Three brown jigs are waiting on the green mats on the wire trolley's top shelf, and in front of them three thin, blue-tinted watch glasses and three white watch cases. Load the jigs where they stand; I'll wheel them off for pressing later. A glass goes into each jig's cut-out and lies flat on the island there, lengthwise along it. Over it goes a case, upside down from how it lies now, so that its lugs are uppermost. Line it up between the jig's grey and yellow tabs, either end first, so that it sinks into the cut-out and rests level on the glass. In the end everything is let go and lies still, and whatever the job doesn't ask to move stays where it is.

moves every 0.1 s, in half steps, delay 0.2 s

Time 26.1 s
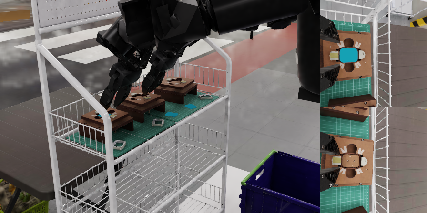C522 R489624591462588528560501580024e594553585 L461623552462588528561501580043e507539459

R498496504 L498496500
hold
hold
hold
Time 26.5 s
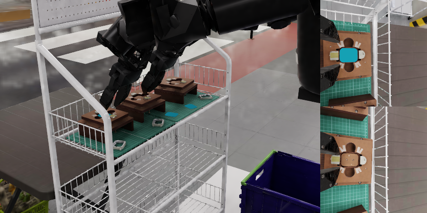C522 R489624592462588528560500580024e594553585 L461622552462588528560501580043e507539459

hold
R508498500500494500520
R516498500500490500520
R544502499498486498515
R566506495498484498506
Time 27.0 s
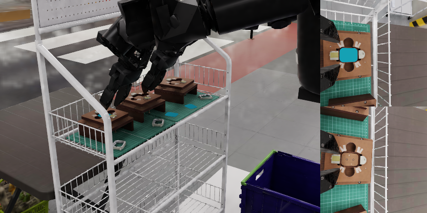C522 R490623592461588527558500581034e595554587 L461622552462588528560501580043e507539459

R582530501500484498500
R588554495500480498500
R566572493500484496500
R540578493500488496500
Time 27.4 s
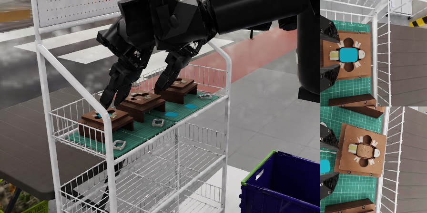C522 R503626593459588522549501587044e606557593 L461622552462588528560501580043e507539459

R518558490500492498500
R512542500
R504520498
R504510496
